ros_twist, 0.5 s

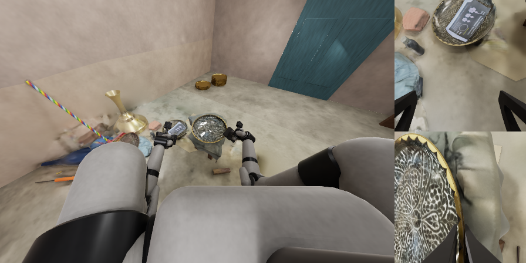R 636 -148 279, 75 27 -61, -25 -73 -63, 8. L 583 277 291, 72 13 -68, -5 -97 -23, 89. Base. Camera 64 60 890, 69 0 -72, 0 -100 0

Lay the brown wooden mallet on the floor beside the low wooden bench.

right_twist: {linear: {x: 0.013, y: -0.009, z: 0.019}, angular: {x: -0.01, y: -0.04, z: -0.03}}
right_gripper: {position: 0.036}
left_twist: {linear: {x: 0.000, y: 0.000, z: 0.000}, angular: {x: 0.00, y: 0.00, z: 0.00}}
left_gripper: {position: 0.089}
cmd_vel: {linear: {x: 0.000, y: 0.000}, angular: {z: 0.000}}
